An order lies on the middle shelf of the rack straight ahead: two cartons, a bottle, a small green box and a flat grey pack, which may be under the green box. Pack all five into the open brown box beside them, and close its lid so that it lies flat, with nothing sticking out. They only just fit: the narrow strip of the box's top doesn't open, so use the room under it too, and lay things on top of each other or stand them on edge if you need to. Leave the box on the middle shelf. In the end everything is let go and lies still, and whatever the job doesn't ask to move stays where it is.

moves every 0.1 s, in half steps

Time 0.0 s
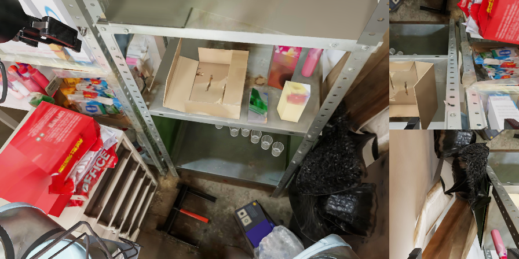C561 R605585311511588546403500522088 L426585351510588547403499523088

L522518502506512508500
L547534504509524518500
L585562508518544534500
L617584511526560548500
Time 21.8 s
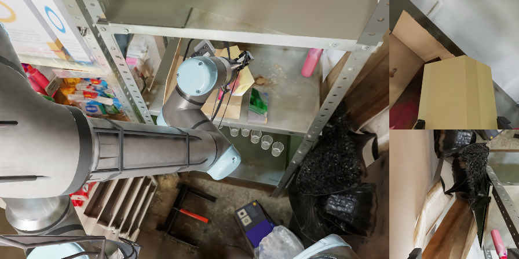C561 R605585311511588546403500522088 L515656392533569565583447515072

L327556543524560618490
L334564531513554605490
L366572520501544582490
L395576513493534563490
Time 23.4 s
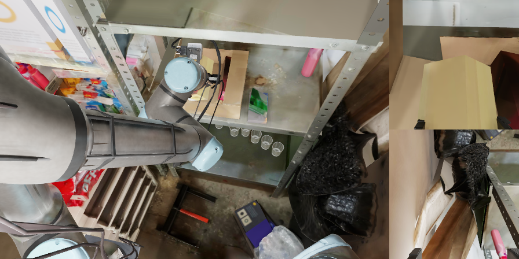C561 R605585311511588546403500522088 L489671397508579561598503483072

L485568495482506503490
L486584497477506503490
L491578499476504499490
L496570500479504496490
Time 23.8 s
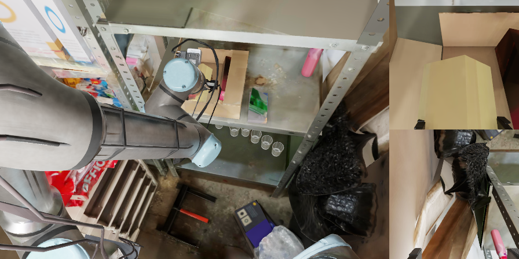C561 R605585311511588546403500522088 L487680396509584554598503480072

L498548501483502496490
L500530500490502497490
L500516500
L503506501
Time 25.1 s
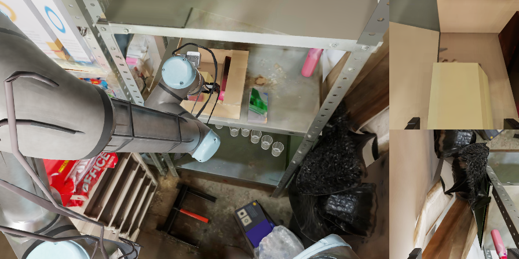C561 R605585311511588546403500522088 L487684396510587549598500479087

L495438504519492505500
L511408495521490504500
L525388483521490504500
L562380462518490506500
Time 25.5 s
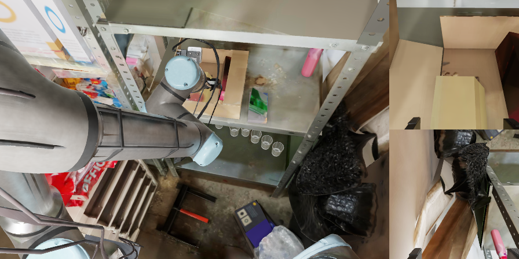C561 R605585311511588546403500522088 L488675396507583556598504482087

L593380442514490507500
L632400426509490511500
L660418415506492515500
L669446416502494516500
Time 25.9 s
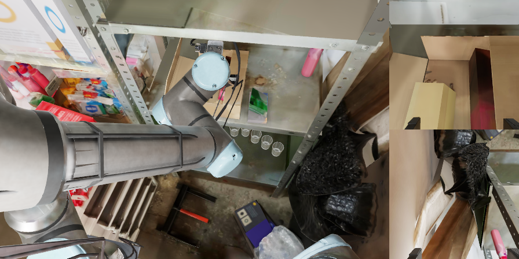C561 R605585311511588546403500522088 L502663388501581559599509487087

L668470418501494519500
L646488429499496518500
L627504441498496516500
L587508460498498512500
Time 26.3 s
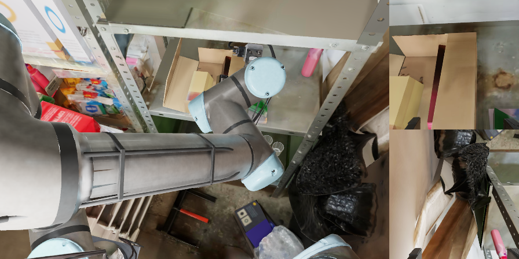C561 R605585311511588546403500522088 L520661380494581559598516488087

L557506475499498507500
L531504485
L514502492
L507500497
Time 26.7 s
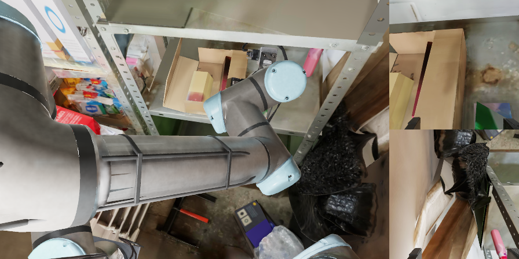C561 R605585311511588546403500522088 L525662377491581558598518489087

L504500498
hold
hold
hold
L523506493499500503484
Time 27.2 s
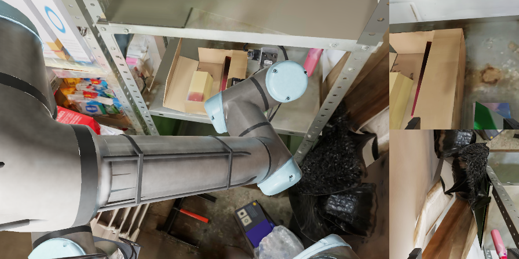C561 R605585311511588546403500522088 L526662377491581558598519489087

L546512486500500504484
L564522478499500507484
L576530473497502508490
L558546478497500510500
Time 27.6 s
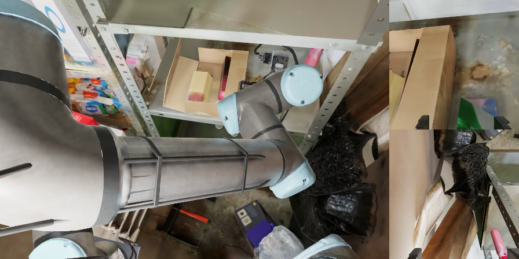C561 R605585311511588546403500522088 L532664375489581558597521489071

L538560487497500510500
L513574499499500507500
L496584510497502503500
L491578515
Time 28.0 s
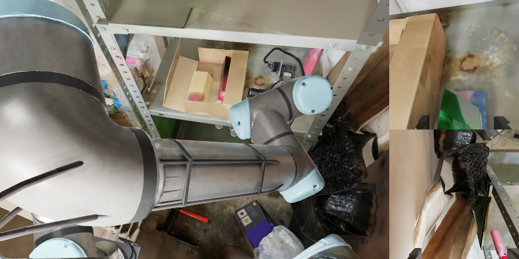C561 R605585311511588546403500522088 L535672374487581557596524488071

L485570517497504497500
L487550512
L490532508
L493518505
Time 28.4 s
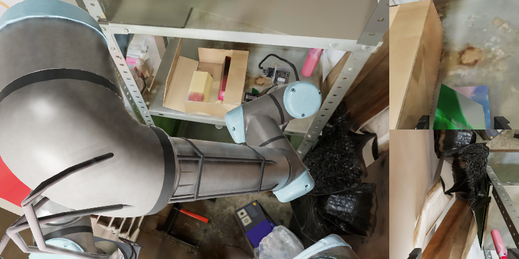C561 R605585311511588546403500522088 L534679376489582557597522487071

L496510502
L498506501
hold
hold
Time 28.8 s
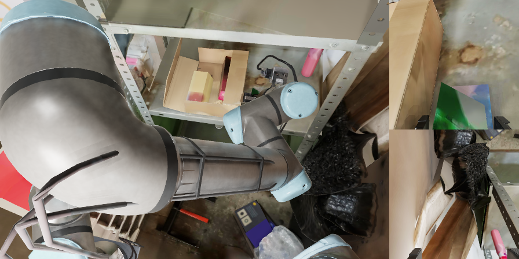C561 R605585311511588546403500522088 L534680376489582556597522486071

hold
hold
L499496498
L499496498
L500496500
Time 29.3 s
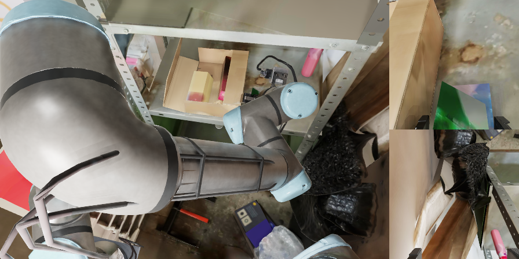C561 R605585311511588546403500522088 L534680376489582556597522486071

L502496499
L502494499
L502494499
L502494499
L503494501
L503494501
L503496501
L503496501
L503496501
L503496501
L503496501
L503496501
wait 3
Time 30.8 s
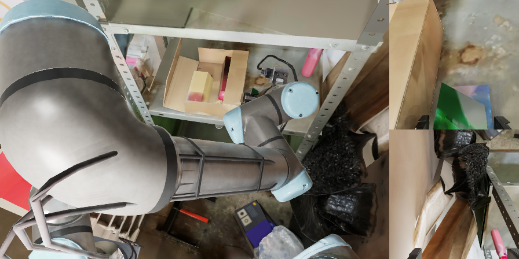C561 R605585311511588546403500522088 L534679376489582556597522487071

hold
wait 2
L499502498500500500460
L499500498500500500460
L497500499500500500460
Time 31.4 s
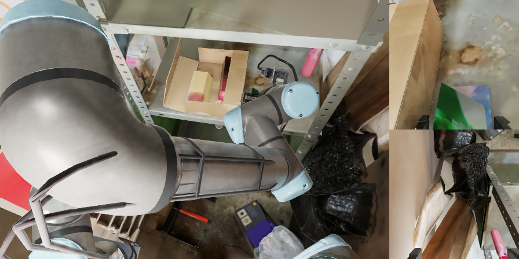C561 R605585311511588546403500522088 L534679376489582556597522487064

hold
L497500499501500502460
L497502499501500502460
L500472500509500501460
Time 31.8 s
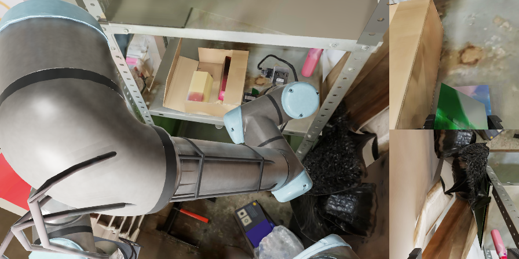C561 R605585311511588546403500522088 L534679376489582557597522487058

L503444501518498497490
L506414519527494493490
L507392538537490489490
L489390558540488486490
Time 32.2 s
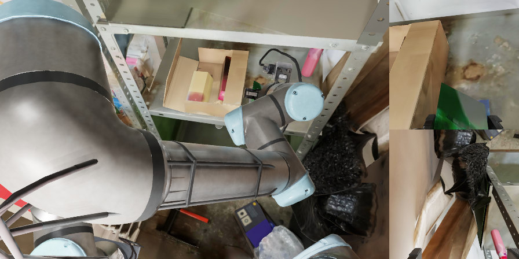C561 R605585311511588546403500522088 L535670378490576564597521491058

L470396575539486484490
L431410591538486482490
L394424604537486480490
L361446615535486479490
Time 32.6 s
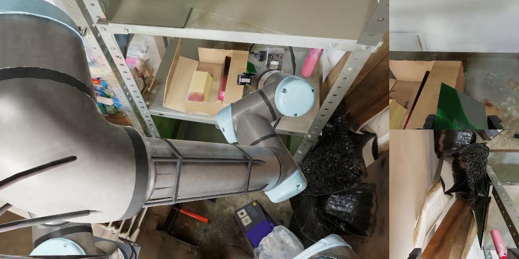C561 R605585311511588546403500522088 L528659389491565575599515499058

L340462622532488478490
L334490628524488479490
L334512633516488481490
L354542629504488483490
